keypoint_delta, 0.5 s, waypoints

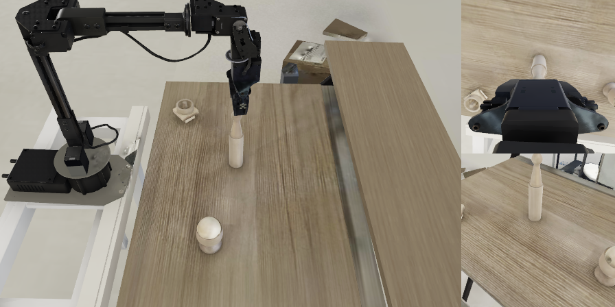R 12 465 532, 0 100 1, 14 1 -99, 43. Camera 645, 0 76 65, 100 0 0

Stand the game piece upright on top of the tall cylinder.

R498495499502501502502499493
